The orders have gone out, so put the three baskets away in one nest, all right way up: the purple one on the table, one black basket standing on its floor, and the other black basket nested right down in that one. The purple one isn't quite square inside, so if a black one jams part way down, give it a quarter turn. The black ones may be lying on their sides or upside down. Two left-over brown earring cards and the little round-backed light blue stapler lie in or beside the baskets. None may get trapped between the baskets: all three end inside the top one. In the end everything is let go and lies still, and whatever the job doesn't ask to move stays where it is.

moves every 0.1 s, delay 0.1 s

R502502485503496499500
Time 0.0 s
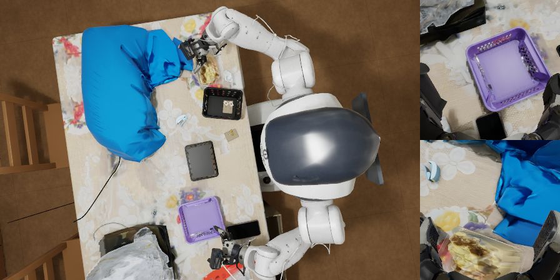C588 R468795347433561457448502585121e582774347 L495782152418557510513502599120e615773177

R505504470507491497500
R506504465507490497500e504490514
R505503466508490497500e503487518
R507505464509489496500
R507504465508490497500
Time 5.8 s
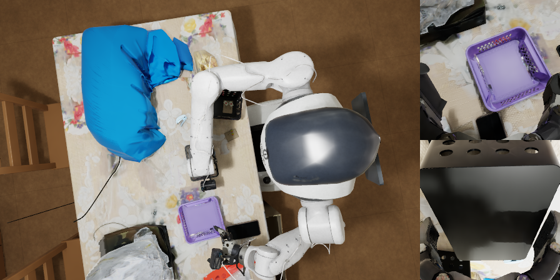C588 R486824234499600500402499482121e494732306 L495782152418557510513502599120e615773177

R501501500501500500460
R500500501501500500460
R500500501500500500467
R500500502500500500467
R500500501500500500467
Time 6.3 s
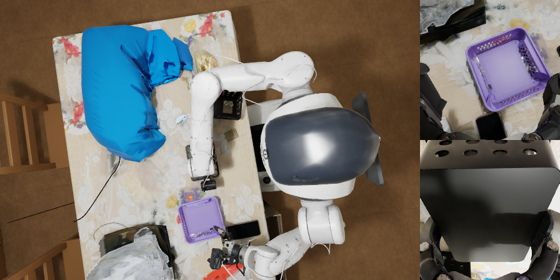C588 R486824234500600500402500482114e494731305 L495782152418557510513502599120e615773177

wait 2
R500491500
R500483500
R499478499
R499477499
R499485499
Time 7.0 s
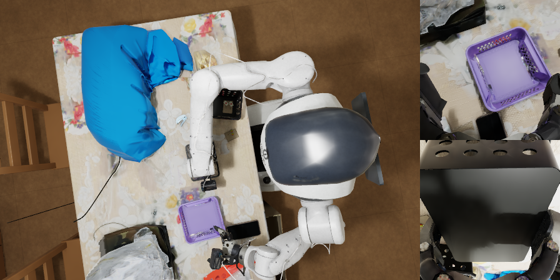C588 R487818234500600500402500482114e493728307 L495782152418557510513502599120e615773177

R499494499e499491499
Re499494498
hold
hold
hold
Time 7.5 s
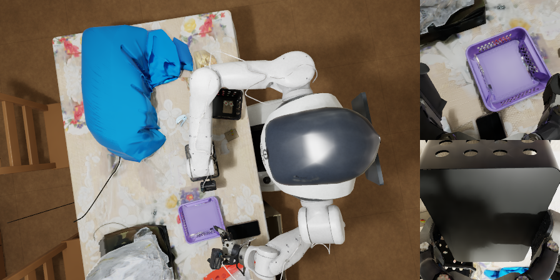C588 R486816234500600500402500482114e493725308 L495782152418557510513502599120e615773177

R497491499493498502490
R494482499485496504490
R491477501482495505490
R492478501483495505490
R492480500483496504490
R492481500482496504490
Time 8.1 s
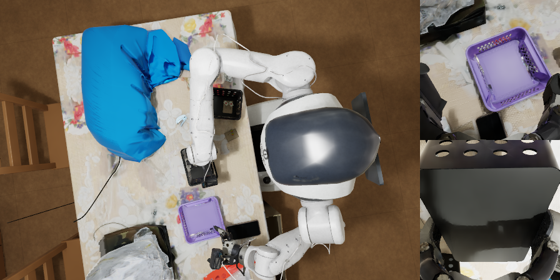C588 R483808233493596474404487476114e494723323 L495782152418557510513502599120e615773177

R492482501482496504490
R493482501483495504490
R493484501483496504490e515511535
R492485500482496504490e517514533
R493487501482496503490
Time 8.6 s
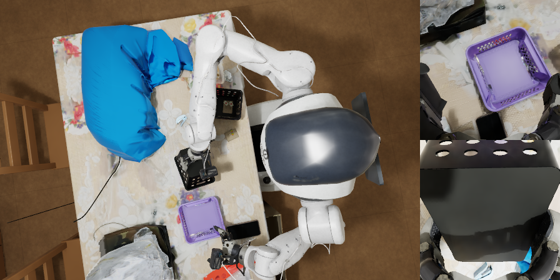C588 R479798232489582444408470474114e499724341 L495782152418557510513502599120e615773177

R493487501483496504490
R493488501484496504490 L497495514506505500460
R493489501484496504490 L494490529511509500460
R494494502490498502490 L494492519507507500460
R493495502490498502490 L494492521508507500460
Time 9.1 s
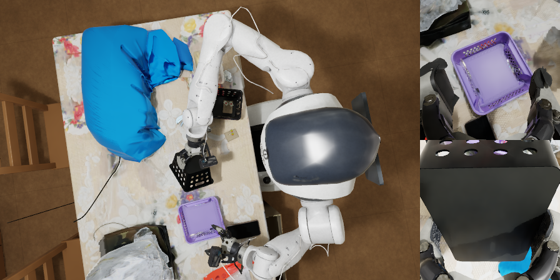C588 R476792232489561422413457478114e506728352 L494780159420556521521493598084e613773175

R493490499485497503490 L493489529512509500463
R493495502490499502490 L495492521508507500477
R493496502490498502490 L495493520507507500491e495496482
R492492499485496504490e507514503 L493490529511510500500e493495478
R492497502491499502490e506512503 L495493521508507499500
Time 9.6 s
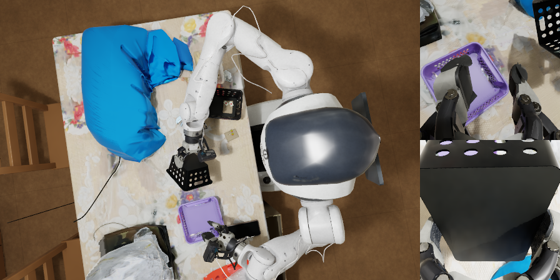C588 R474788231492542410417448483114e509731355 L491775171424550541534477591042e610773169

R493498502491499501490 L495493520508507499500
R492492499485496504490 L493489529511510500500
R493497500490498503490 L494493521508507500500e493496484
R494498500490498502490 L495493521508507500500e493495483
R493493498485496503490 L495491529511510499500
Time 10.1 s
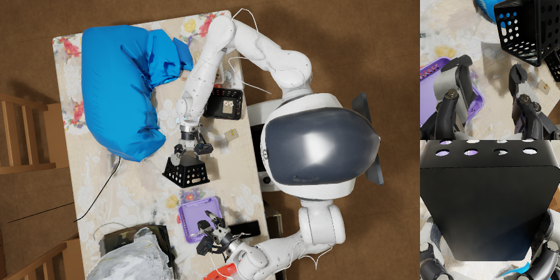C588 R471785231495523403420441490114e511737354 L489771183431542559546463581042e605772162

R493498500491498502490 L495493522508507500500
R493499499491498503490 L494492521508507500500
R492493498485496504490 L494489529512510500500e482500491
R494499499490498502490 L495493522508508500500e487498490
R494501499491498502490 L495495519507507499500
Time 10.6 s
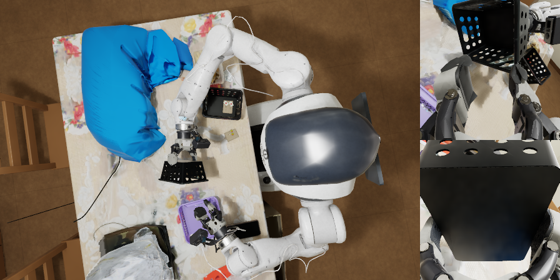C588 R468783230500501400424435499114e509742348 L486766196441530575557449565042e598772158

R494497498489497503490 L495491522509507500500
R493499498490498502490 L495492522508507500500
R496500499494499501490e502512491 L497495514505504500500
R496500499495499501490e502511492 L497496511504504500500
R496498500494499501490 L497495512505504500500e492498495
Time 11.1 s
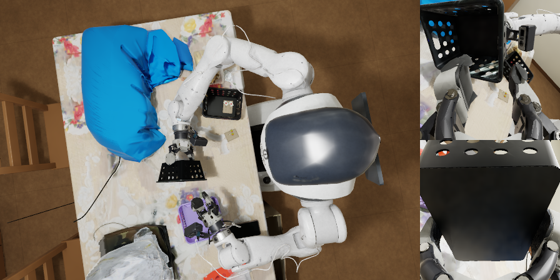C588 R466782229505486401426433506114e508748342 L484763205449521584562442552042e592773158

R496499499495499501490 L497496512504504500500e493498495
R497499499496499501490 L499498509503503500500
R497499500496500501490 L499498507503503500500
R498499500497500501490 L498498506503502500500
R498500500497499501490 L498498506502502500500
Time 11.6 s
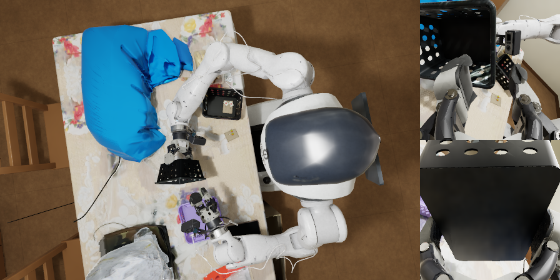C588 R465782229507479403427432510114e508752338 L483761210454515587565439545042e589773157

R498499499497499501490 L499497507502502500500
R497499499497500501490 L499497507502502500500
R498499500 L499498505
L499499502
L500500501
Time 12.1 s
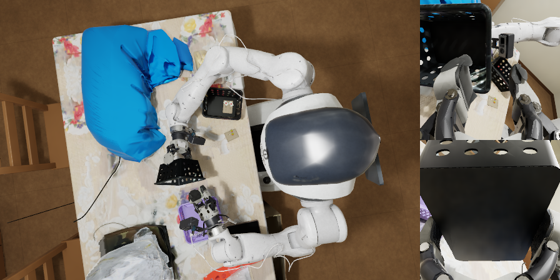C588 R464782229508475403428431512114e508753335 L483760212456513589566438542042e587773158

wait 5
L495504508501501500500
L491507515502501501500
L492505513
L494502511
L494502511
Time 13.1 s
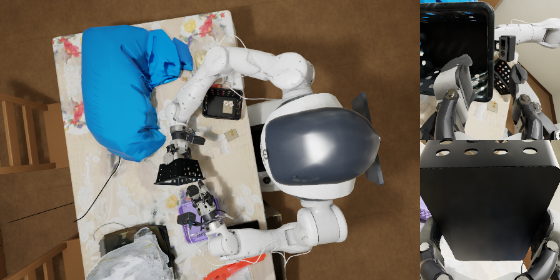C588 R464781229508475404428431512114e508753335 L480762217457511590567437540042e585775160

L495502511
L497501506
L498500505
L497501505
L497501506
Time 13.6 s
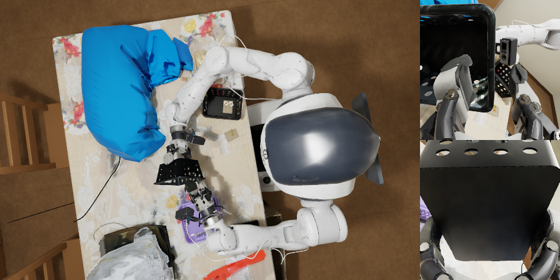C588 R464781229508475404428431512114e508753335 L479763221457511590567437540042e583776162

L497501505
L498501505
L498501505
L498500503
L498499501500501500460
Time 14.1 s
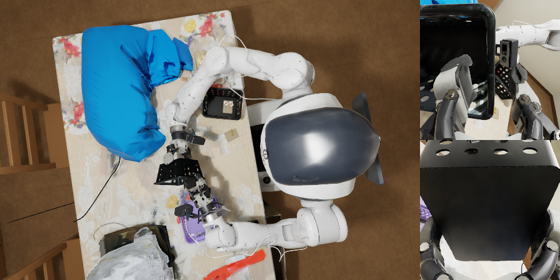C588 R464781229508475404428431512114e508753335 L478764223457511590567437540042e582776164

L499499500500500500460
L500500500500500500472
L500500500500500500492
hold
hold
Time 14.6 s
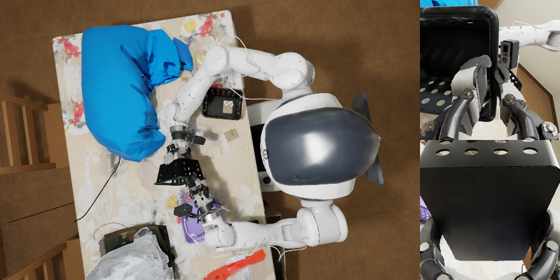C588 R464781229508474404428431512114e508753335 L477764224457511590567437540003e581776164

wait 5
R499500500500500500514
R499500500500500500507
R499500500500500500506
hold
hold
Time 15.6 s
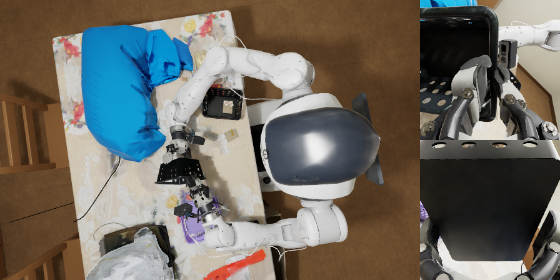C588 R464781229508474404428431512120e508753335 L478764224458511590567437539003e581776164

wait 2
R500504515
R498507529
R497510527
R498511525502502498460 L505501490492503502498
R499512528503502496460 L511502481485506504498
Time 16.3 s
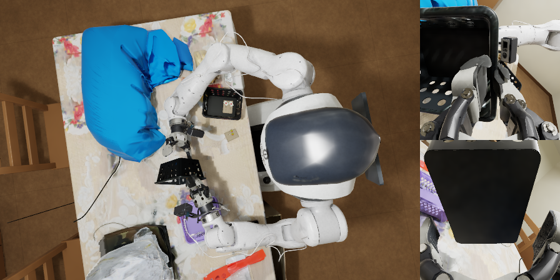C588 R463783237508474404428431513114e510752339 L478765223459513590568438540003e581776162

R498514527507505493460 L512502475482506505498
R499514519510508490475 L511504475482506505498
R502513515510509489487e518493532 L512507475482507505498e500477464
R502512515510509489500e519493530 L512508475482507504498e502473462
R501511514510509488500 L514512475482507504498
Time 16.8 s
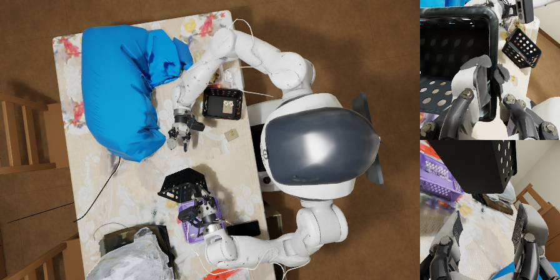C588 R462790248493488401420441513065e515749351 L484767212467537587577458547003e581767148

R500511514510510488500 L514513476482507504498
R501511513511510489500 L513515474482506504498e507472472
R502512513511509489500 L513516474482506504498e509468470
R501511513510509489500 L515519474481507503498
R501511514510509488500 L515520475482507503498
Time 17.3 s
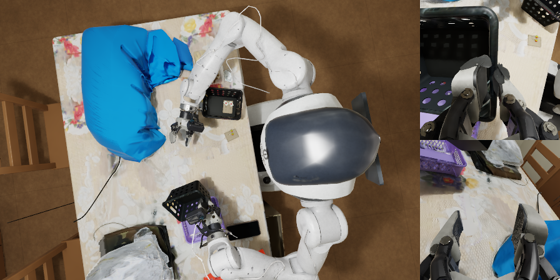C588 R461796254474511404412456518064e522744362 L491775199473561574586480548003e584754135

R501511514510509488500 L514522473482507504498
R500511513511509489500 L514522472482506504498e513474484
R500510512511509489500 L514522473483506503498e514472484
R500509512510509490500 L516525473483507503498
R501505508506505494500 L511516485490504501498
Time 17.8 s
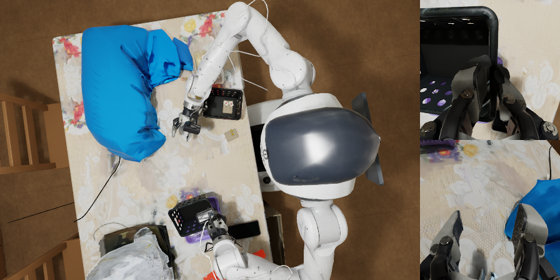C588 R460803261464536414408471527064e526739368 L498786185475580554592501540003e589744128

R500505508505505494500 L510515485490503501498e509488495
R499508511508508491500 L510520478486505503498e511486495
R499506508507506494500 L511518483489504502498
R500505507506505494500 L510519485491503502498
R499508510508507491500 L510524480488504502498e510491498
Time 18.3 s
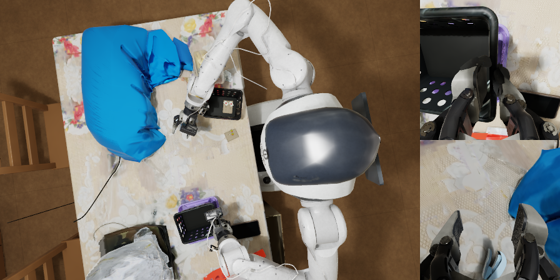C588 R461807266460551423408479534064e528736369 L502795176475589538594513531003e593741127

R499505508506506493500 L509520486491503501498e506485494
R499505509507507493500e502502500 L507523491495502500498
R499511513510509490500e500503499 L505530494497502500498
R500511512510509489500 L504536498e501507504
R501511511510509489500 L503535501e497503501
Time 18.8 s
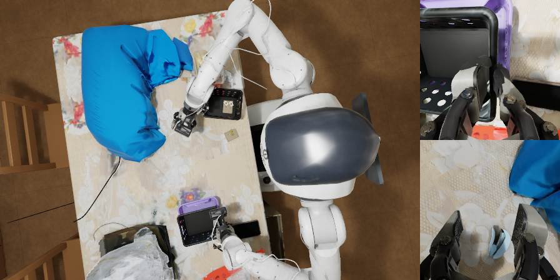C588 R460812272460568438411489544064e527736369 L505807170474592529595519524003e596741127

R499509511510509490500 L502528498
R499509511510509489500 L500521499
R498510511510509489500 L499511500500499500526e494493496
R498510512511509490500 L500504500500499500526e492484491
R498510511510509490500 L502491495499500500520
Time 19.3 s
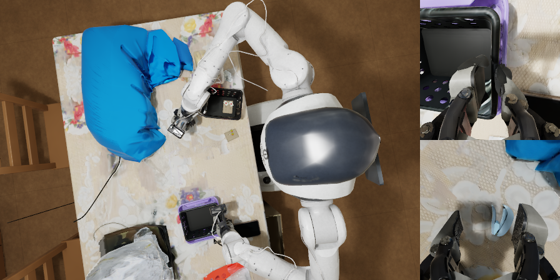C588 R460818279468586460418496558064e522737365 L505818171474592529595519525016e595740127

R499509510509509490500 L504482497500500500505
R498507508507506493500 L504477496
R498504505504504496500 L505478495e496461488
R499503504503503497500 L504482495e495461489
R500503504503502497500 L505487495
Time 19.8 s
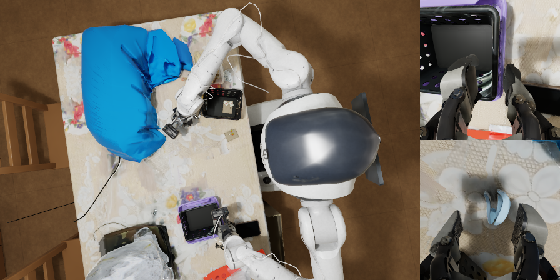C588 R460821283476593474425499566064e518739361 L507808169474592529595519525028e594727122

R500503503502502497500 L504489498
R500502502 L502492498
R500503503503502497500 L501496498
R500504505504503496500
R500504504504504497500e497506494
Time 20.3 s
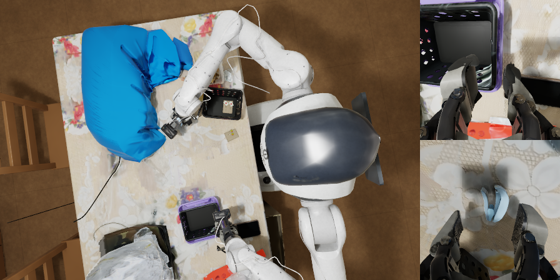C588 R460823284480596479428500569064e516739359 L508804169475592529595519524028e593717120

R501505505504504496500e498506495
R501505504503503496500
R500504504503503497500
R500503503502502498500
hold
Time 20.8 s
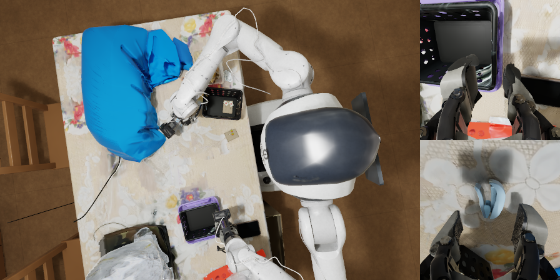C588 R460824286484598485432500573064e514741356 L508804168474592529595519525028e593717120

hold
hold
hold
R503508502501494499500
R505516503501489499500
R503520503501493499500
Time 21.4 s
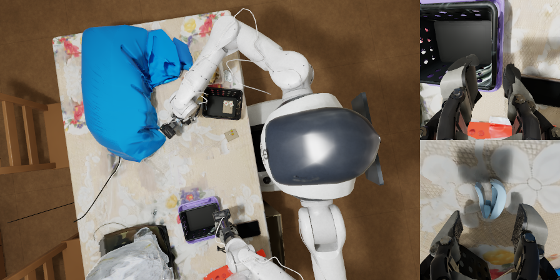C588 R460826287486598485428500569064e514741355 L508804168474592529595519525028e593717120

R502520502500497499500
R501517500
R501515501
R501509500500500500460
R501504500501500500460
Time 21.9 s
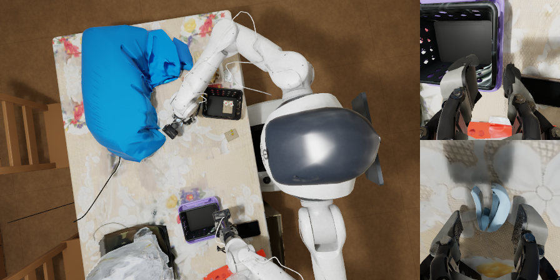C588 R461834287487598485424500565058e514743354 L508804168474592529595519525028e593717120

R500501500500500501460
R501501500500500500477
R501501501500500500479
R501501501500500500479
R501501501500500500479
